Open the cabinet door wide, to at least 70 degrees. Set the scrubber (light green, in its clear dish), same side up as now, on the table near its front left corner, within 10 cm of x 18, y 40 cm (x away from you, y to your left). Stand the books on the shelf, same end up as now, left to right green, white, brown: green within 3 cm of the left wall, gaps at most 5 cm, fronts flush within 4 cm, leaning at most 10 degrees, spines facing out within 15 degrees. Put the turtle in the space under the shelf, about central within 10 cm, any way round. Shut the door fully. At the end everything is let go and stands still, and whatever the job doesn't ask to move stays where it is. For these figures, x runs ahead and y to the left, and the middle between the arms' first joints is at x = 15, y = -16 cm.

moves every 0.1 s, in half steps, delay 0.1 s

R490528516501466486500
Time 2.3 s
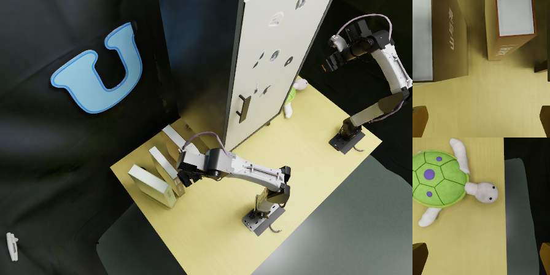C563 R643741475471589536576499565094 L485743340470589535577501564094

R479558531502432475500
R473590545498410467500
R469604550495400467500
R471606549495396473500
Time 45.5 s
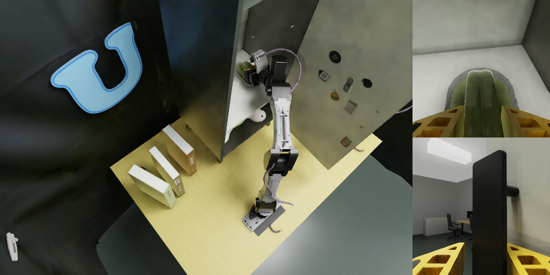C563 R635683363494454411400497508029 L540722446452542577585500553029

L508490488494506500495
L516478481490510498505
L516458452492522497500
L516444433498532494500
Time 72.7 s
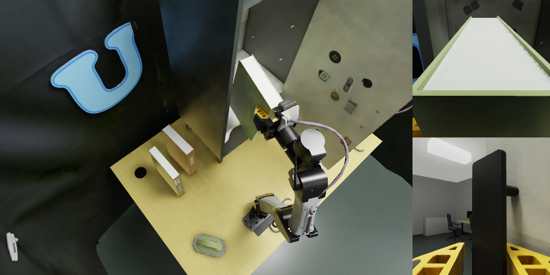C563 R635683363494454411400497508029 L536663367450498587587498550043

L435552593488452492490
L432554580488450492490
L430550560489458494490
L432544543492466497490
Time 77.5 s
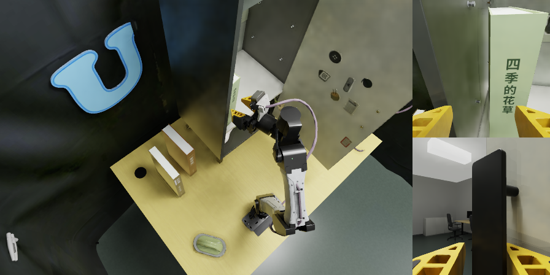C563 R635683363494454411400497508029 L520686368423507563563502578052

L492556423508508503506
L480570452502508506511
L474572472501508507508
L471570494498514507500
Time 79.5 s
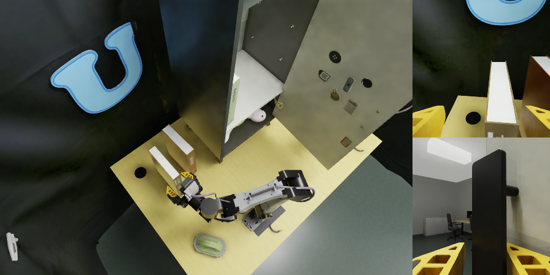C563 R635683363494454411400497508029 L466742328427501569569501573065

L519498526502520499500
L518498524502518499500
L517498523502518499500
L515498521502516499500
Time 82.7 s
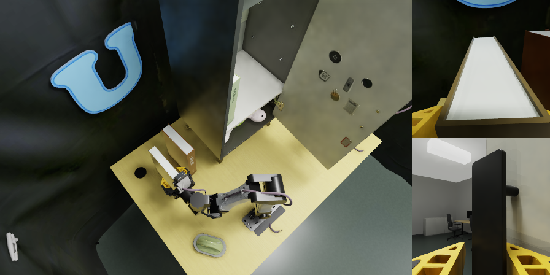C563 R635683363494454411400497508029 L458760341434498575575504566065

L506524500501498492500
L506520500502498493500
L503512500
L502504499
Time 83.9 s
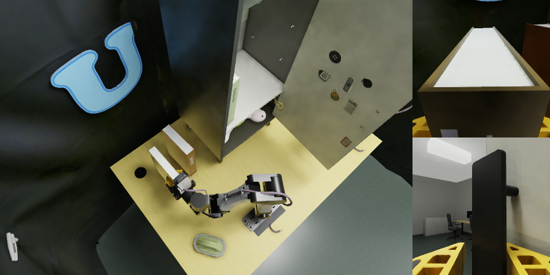C563 R635683363494454411400497508029 L459763341434500575575501566035

L499484498501498492490
L495470497501496483490
L501432492501490486490
L506402489499486496490
L529370488498476507490
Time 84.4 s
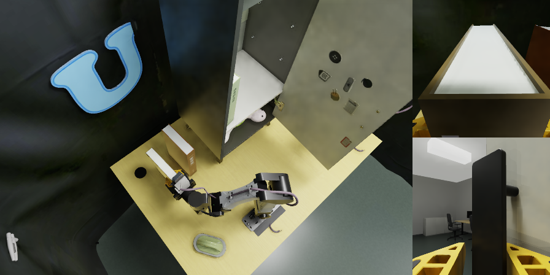C563 R635683363494454411400497508029 L460760340430510571570489570035

L545336485496468517490
L560310480495464528490
L569304475493460532490
L570324474494460529490
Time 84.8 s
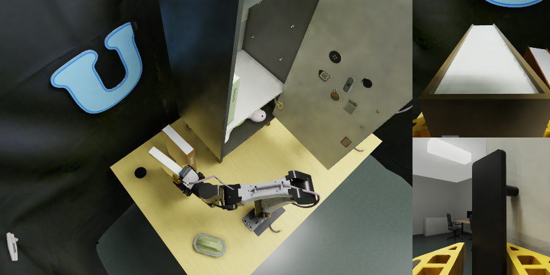C563 R635683363494454411400497508029 L470742339421512560559491580035

L570340471494460526490
L568352468495462525490
L572356467494462524490
L579360469494466524490
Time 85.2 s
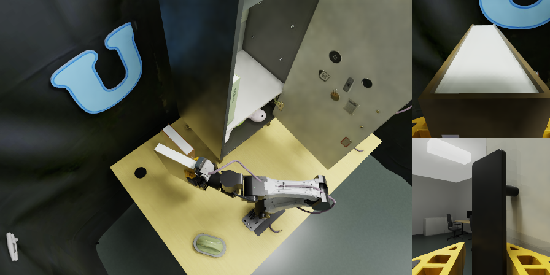C563 R635683363494454411400497508029 L480728337412512547547495588035

L585360470494468524490
L593364470494474524490
L600364472497480524490
L611372476499490520490
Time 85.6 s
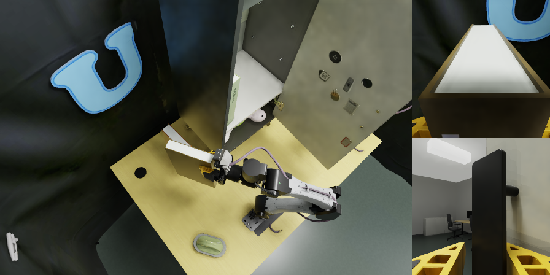C563 R635683363494454411400497508029 L495711336407510536536500593035

L621376481502500517490
L635370476504510517490
L645366473507516518490
L651362476508528519490
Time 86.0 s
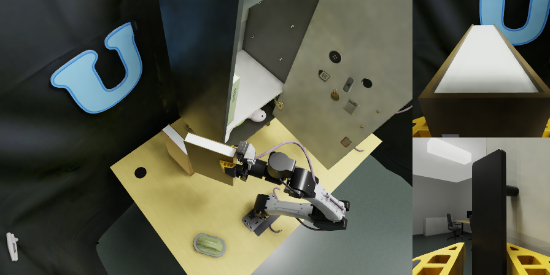C563 R635683363494454411400497508029 L511699334408512539539500592035

L653362487510542521490
L628372493513554521490
L603386494516556518490
L576402506516562515490
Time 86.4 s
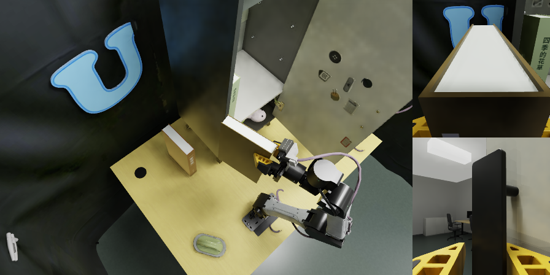C563 R635683363494454411400497508029 L539677333426501567567501574035

L557414511515560511490
L539436511512546508490
L523454509510532505490
L513474500508516503490
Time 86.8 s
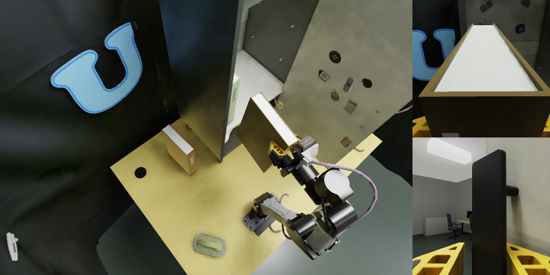C563 R635683363494454411400497508029 L547666336450494586587500550035

L508482493507506502490
L505486488507500502490
L505486488507498502490
L505486488505498503490
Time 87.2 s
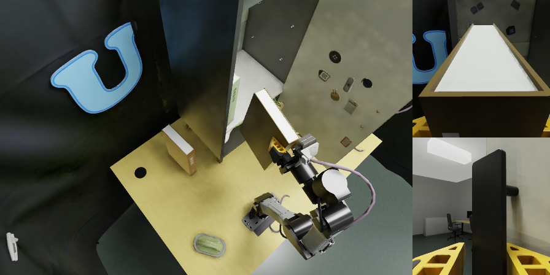C563 R635683363494454411400497508029 L547666337453493588588500547035

L505486488505500503490
L506486489505500503490
L502492493
L502496499
hold
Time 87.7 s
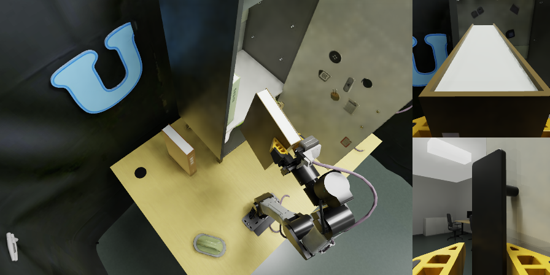C563 R635683363494454411400497508029 L548664336453491588588500548035

hold
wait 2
L494486536502514499490
L489474576503528497490
L484482622499526493490
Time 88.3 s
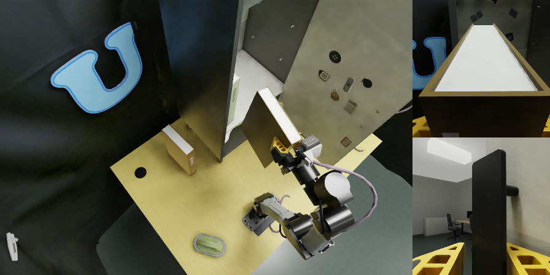C563 R635683363494454411400497508029 L548662337457488590590499543035

L476500650489514491490
L467520658485496489490
L467530655484488487490
L457540634484464487490
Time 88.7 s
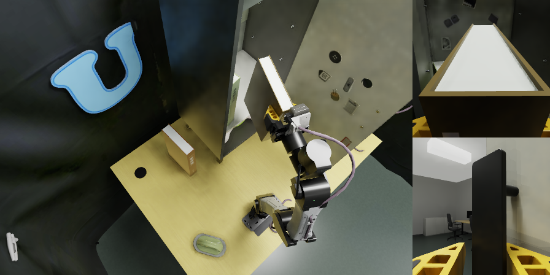C563 R635683363494454411400497508029 L546658365469490595595496531035

L445544614485444489490
L454550603488442492490
L457556597486440493490
L458560586486446496490
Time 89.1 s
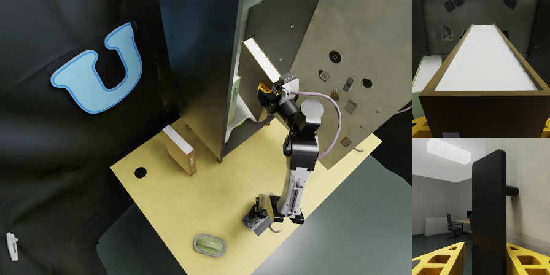C563 R635683363494454411400497508029 L540664387447497585585495553035

L460560579486452499490
L457558563487466500490
L449542536493476501490
L445530516496484501490
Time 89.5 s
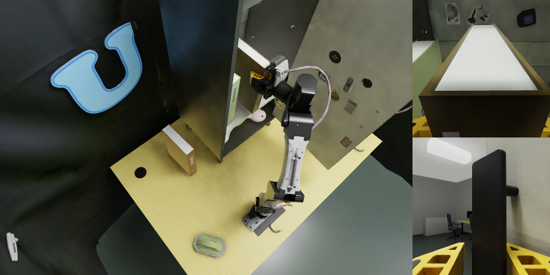C563 R635683363494454411400497508029 L534673403432503573573499568035

L445528510498488501490
L464536513496494501490
L479544510490500501490
L494532500493504501490
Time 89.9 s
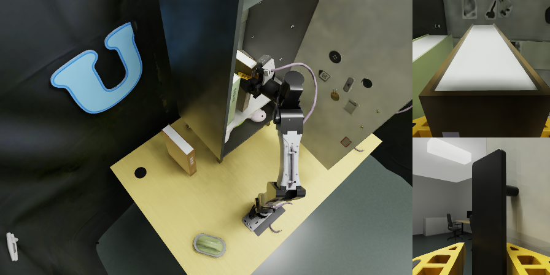C563 R635683363494454411400497508029 L526679405426503568568500574035

L501518489496504501490
L504508483
L504506486
L502506490
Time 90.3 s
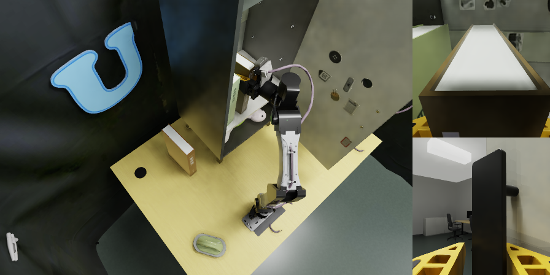C563 R635683363494454411400497508029 L525680405427504568568500573035

L502506490
L502506490
L502506490
L502506493
L500506494
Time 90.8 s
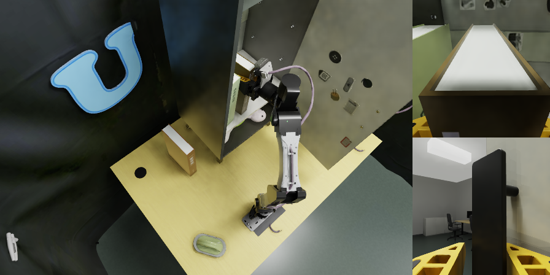C563 R635683363494454411400497508029 L526680404428503569569500573035

L500504497
L499504498
L498504501
L498504501
L498504501
L498504501
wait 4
L500504500498498501514
L501504502498500501511
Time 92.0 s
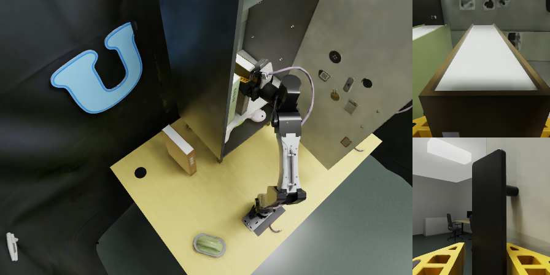C563 R635683363494454411400497508029 L526680404428503569569500572035

L500504503497500500510
hold
L500492500506500498500
L500490500507500499500
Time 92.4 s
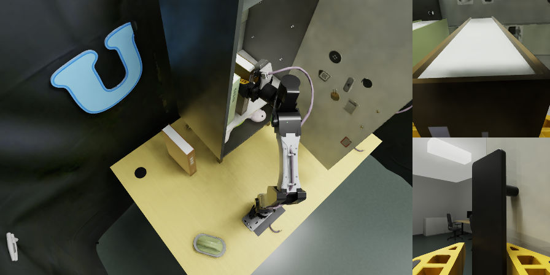C563 R635683363494454411400497508029 L526682404428506569569504572045

L516492479506496498500
L530496458503492497500
L550498441502498499500
L562498434504504499500
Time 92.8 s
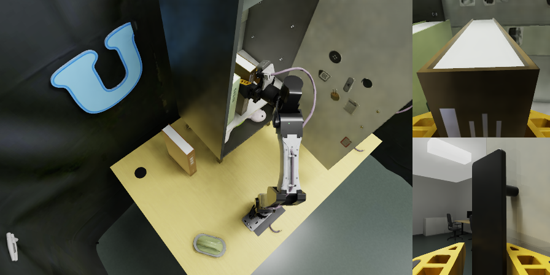C563 R635683363494454411400497508029 L530681400427505569569503573045

L548512421504512499500
L534526413502518499500
L506546400502522499500
L492556393504526499500
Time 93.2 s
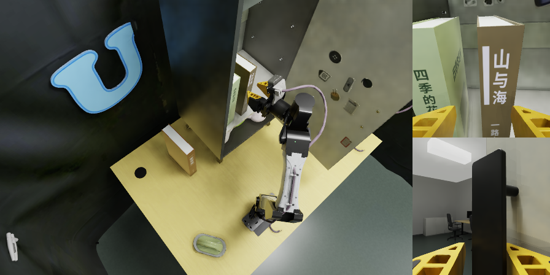C563 R635683363494454411400497508029 L535684385432503573573502568045

L476570399507520502528
L467574410508514506528
L456582427505502509513
L450590442501496510500
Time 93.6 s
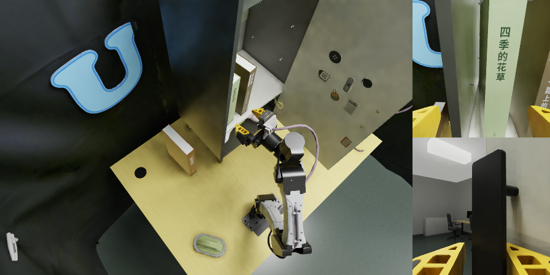C563 R635683363494454411400497508029 L524695362429496570570497571073

L450588454499494511500
L450584461498494510500
L455576478497500508500
L454572489498504507500
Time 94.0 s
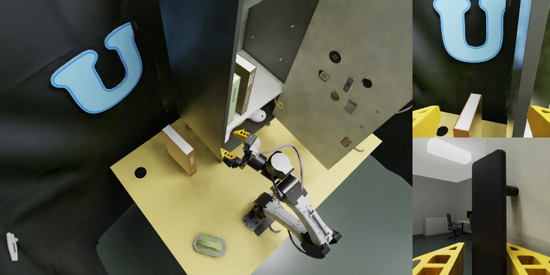C563 R635683363494454411400497508029 L511708349417491556556499583073

L453568501497510505500
L454568508497514503500
L456566519498520501500
L453568528497524497500
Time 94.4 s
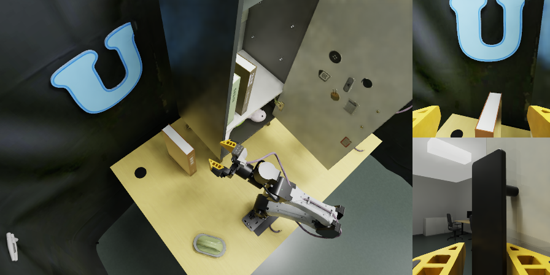C563 R635683363494454411400497508029 L502715346416486552553503585073

L448574534496526493500
L449574539496528493500
L454574542498530494500
L457578545498530491500
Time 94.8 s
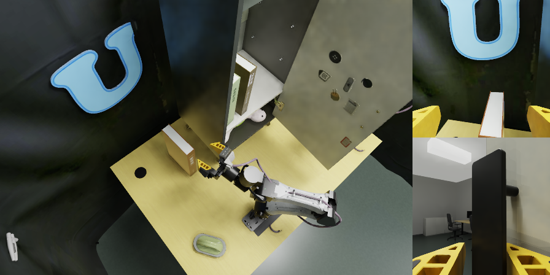C563 R635683363494454411400497508029 L492723349421484559559506581073

L460586545497528487500
L463588543497526484500
L474576531497520484500
L483562523498516486500
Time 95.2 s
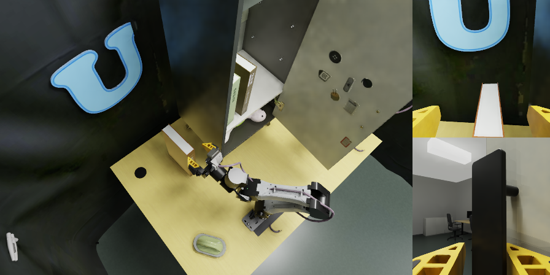C563 R635683363494454411400497508029 L484734355428487568568505573073

L496538514499510490500
L503520510502508493500
L508510506502506496500
L507512505502506496500
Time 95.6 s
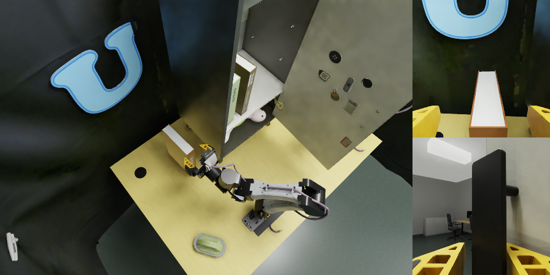C563 R635683363494454411400497508029 L482740356430491571571502571073

L507512505502504496500
L507512505
L504508505
L504502505
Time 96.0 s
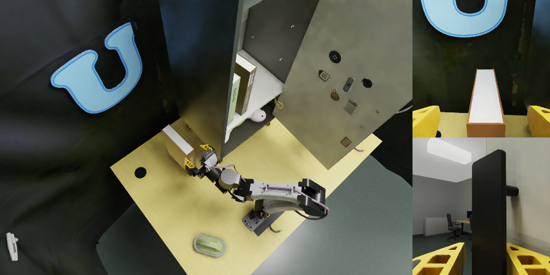C563 R635683363494454411400497508029 L482741357430492571571501570073

L503500503
hold
hold
L491504508501500504500
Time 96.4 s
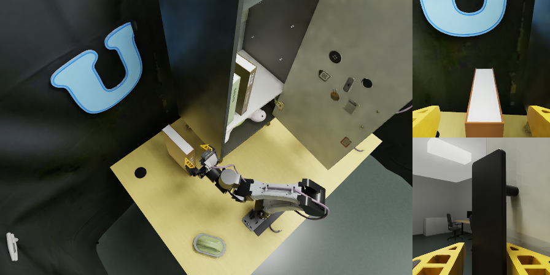C563 R635683363494454411400497508029 L482741357431492572572500570073

L482506513502500511500
L472528519502498506500
L470552526
L470560526499498493500
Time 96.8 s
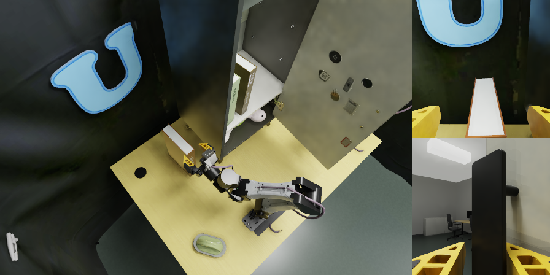C563 R635683363494454411400497508029 L480743360433487573573504568073

L471554522499496496500
L471548522
L471554522498494494500
L471556522498494494500
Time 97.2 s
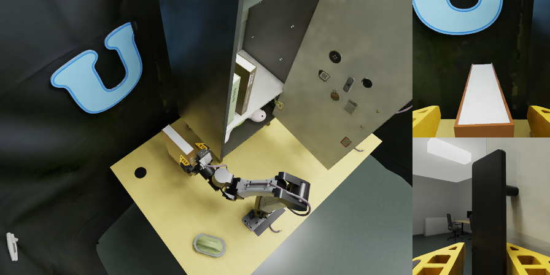C563 R635683363494454411400497508029 L476751364433487573574503568073

L473552521498494494500
L475550517498496494500
L479546513496496495500
L485536510496496495500
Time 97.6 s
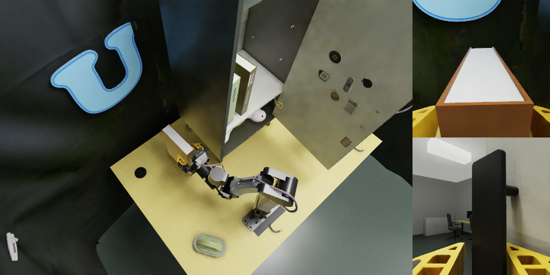C563 R635683363494454411400497508029 L473759367433489573574501568073

L489528509496496495500
L492514507
L493508504
L494504502
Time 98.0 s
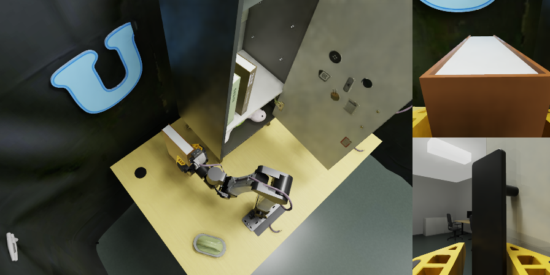C563 R635683363494454411400497508029 L472762368433491573574500568073

L494506502
L494506502
L494506502
L496502501
L497500500
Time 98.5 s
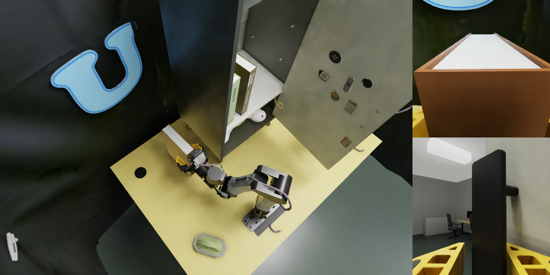C563 R635683363494454411400497508029 L472763368432492573573500568073

hold
hold
hold
hold
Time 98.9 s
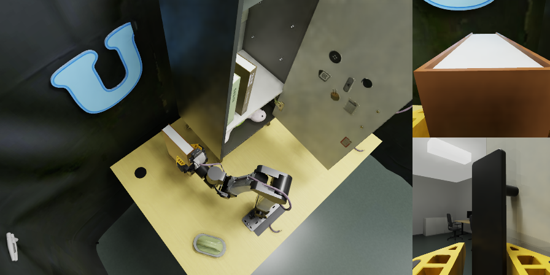C563 R635683363494454411400497508029 L471763368431492572572501569073

L498498501500500500460
L498498501500500500460
L498498501500500500460
L498498501500500500460
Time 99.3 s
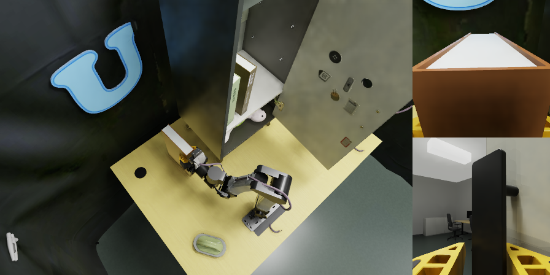C563 R635683363494454411400497508029 L471763368431492572572501569042

L498498501500500500460
L499498498500500500460
L497490500499500496490
L496484501497500490490
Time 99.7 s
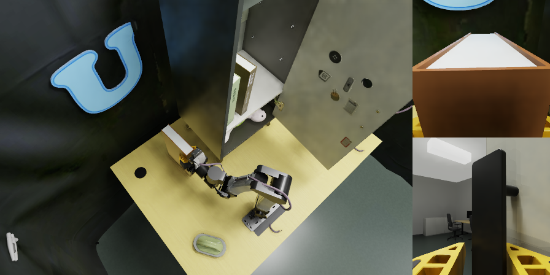C563 R635683363494454411400497508029 L471762368431493572572501569042

L496462498497498490490
L500444494498496494490
L510420484502492499490
L520398475502488506490
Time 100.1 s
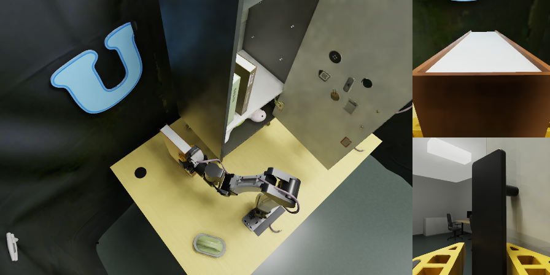C563 R635683363494454411400497508029 L471760367430504571571496571042

L537370460506484513490
L548342451508480522490
L557332446509478526490
L558336445509476526490
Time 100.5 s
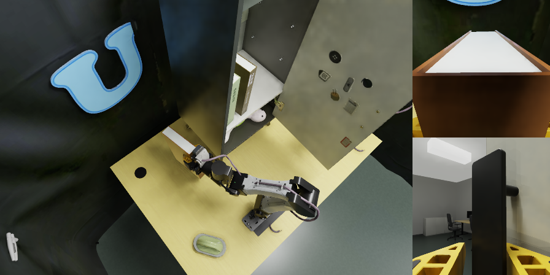C563 R635683363494454411400497508029 L477749362425507565565495576042

L561350445507476523490
L562360444507476520490
L568364444506478519490
L572366446506478519490
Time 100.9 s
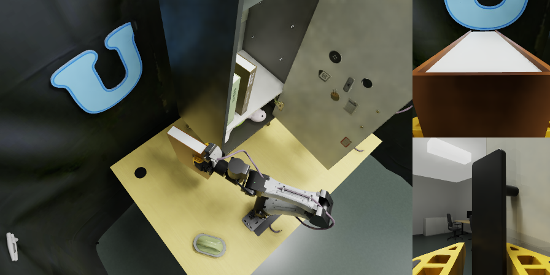C563 R635683363494454411400497508029 L489731353417504556556498583042

L586364450506482519490
L595362450506486519490
L606356446506492519490
L615356443508496519490
